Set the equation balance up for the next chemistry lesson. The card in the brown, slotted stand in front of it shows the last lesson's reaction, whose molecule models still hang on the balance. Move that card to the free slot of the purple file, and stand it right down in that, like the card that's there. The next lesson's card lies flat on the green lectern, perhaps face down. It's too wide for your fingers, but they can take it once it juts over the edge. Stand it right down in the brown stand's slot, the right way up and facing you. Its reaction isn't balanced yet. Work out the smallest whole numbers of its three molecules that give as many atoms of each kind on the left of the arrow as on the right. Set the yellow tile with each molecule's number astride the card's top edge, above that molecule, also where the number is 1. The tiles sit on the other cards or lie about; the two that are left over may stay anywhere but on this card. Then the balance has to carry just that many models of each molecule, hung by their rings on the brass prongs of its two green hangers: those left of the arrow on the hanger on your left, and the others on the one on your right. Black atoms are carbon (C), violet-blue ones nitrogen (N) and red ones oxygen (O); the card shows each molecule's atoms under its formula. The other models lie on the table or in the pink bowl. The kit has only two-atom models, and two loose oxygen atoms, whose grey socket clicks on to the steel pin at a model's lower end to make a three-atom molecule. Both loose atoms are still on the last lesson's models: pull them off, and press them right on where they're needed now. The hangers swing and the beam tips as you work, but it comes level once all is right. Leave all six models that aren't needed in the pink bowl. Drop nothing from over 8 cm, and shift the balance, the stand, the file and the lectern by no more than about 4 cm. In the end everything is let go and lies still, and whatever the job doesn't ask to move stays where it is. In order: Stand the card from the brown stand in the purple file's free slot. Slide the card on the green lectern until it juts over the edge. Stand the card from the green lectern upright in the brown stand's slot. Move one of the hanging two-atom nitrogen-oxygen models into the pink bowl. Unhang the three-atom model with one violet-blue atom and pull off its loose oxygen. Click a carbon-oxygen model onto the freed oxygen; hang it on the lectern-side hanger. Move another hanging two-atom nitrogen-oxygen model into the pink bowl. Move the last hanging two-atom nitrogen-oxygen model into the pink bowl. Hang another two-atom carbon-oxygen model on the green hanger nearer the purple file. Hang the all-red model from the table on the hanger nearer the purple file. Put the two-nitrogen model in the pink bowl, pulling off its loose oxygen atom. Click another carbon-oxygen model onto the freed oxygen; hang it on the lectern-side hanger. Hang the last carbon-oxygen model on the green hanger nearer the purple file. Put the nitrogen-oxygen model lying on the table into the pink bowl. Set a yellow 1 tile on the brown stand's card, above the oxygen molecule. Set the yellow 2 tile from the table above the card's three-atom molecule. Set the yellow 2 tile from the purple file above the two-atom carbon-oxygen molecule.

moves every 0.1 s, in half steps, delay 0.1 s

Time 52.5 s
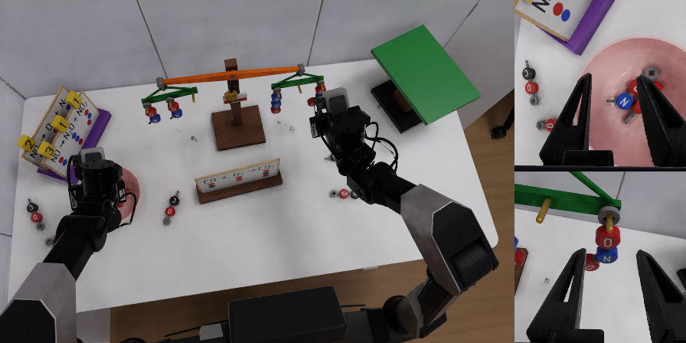C571 R538690356486535592597486520039 L409706311456570556590535527039

hold
hold
hold
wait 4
R495512519498502498500
R492526539495504495500
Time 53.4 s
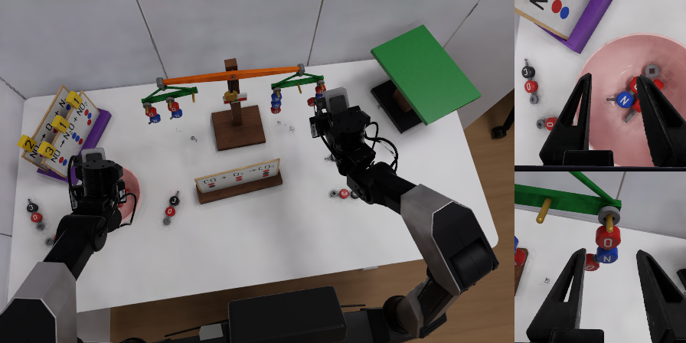C571 R538690356486535593597486520039 L409707310456570556590535527039

R493536546493504493500
R498538544495502495500
R502524527
R506514513
R505504505498502498460
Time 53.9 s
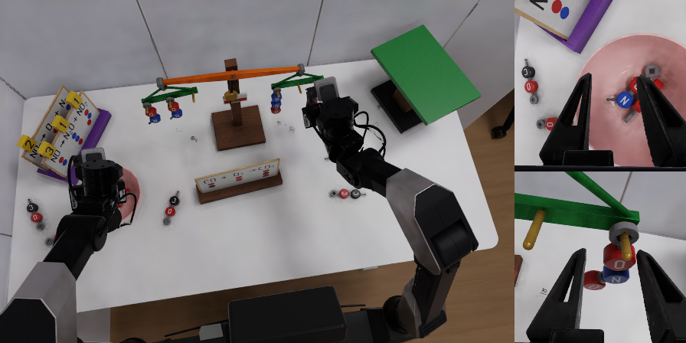C571 R536695364487538591597485520039 L409706311456570556590535527039

R506498503500502500460
R506496501500500500475
R506500501500500498477
R506500501500500498477
R506500501500502500477
